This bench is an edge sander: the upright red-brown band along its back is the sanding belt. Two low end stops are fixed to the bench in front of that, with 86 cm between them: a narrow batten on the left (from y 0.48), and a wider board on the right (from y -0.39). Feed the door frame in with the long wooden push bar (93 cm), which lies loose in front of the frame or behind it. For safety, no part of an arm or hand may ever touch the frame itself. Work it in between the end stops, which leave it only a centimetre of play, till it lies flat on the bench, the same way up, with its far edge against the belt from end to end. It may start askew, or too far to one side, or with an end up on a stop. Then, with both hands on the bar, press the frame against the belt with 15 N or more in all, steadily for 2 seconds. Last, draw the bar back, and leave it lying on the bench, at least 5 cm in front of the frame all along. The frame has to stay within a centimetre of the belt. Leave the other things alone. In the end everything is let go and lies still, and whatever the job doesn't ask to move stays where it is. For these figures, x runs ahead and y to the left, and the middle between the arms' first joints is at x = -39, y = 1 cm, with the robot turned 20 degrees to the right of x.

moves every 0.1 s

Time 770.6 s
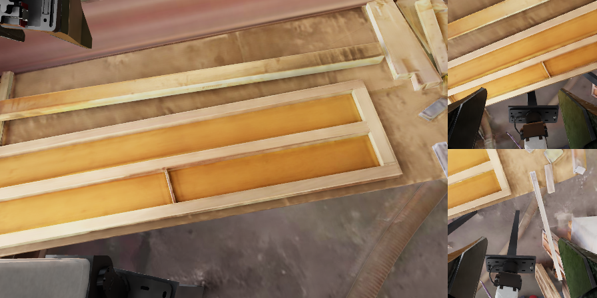C566 R574564288508587548599500483087 L443564316510588547597501477087

R493507510499506503500 L496507504498506502500
R486514519498511506500 L492513508496511504500
R480521529497515508494 L488521512495515505492
R479526534497518508494 L487525514494517505492
R481526535498519507495 L488525514495518504494
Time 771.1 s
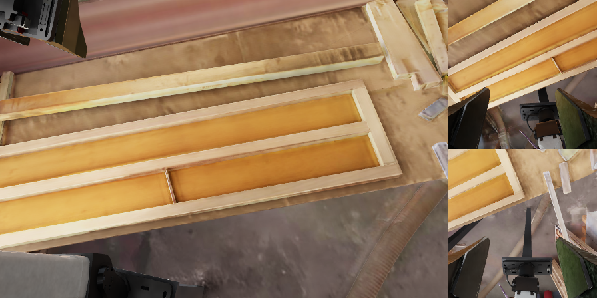C566 R567570295505590544596507474082 L439570319510591540594505467080

R481526534499520507495 L489523515497519504495
R482525535500520506500 L489523516497518504495
R482526536499520506500 L489524516497518503500
R488519527500515504500 L493517513498514502500
R488520527500515505500 L493519512498514502495
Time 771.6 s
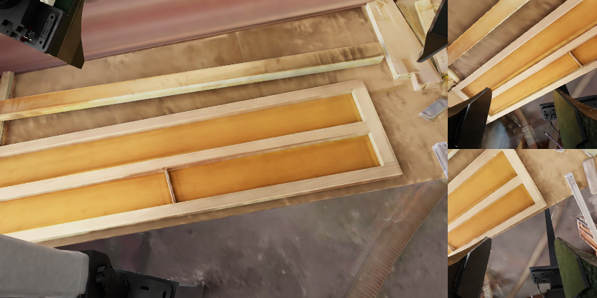C566 R559579307506591540589513457078 L435578324510594534587508451074

R487521527500516505500 L493520513498515502495
R482526532499517506500 L490525514496516502500
R486523526498513504500 L492521512497512501500
R487524526499514504493 L492522511497513501500
R486522528499515504493 L492522511497514502500
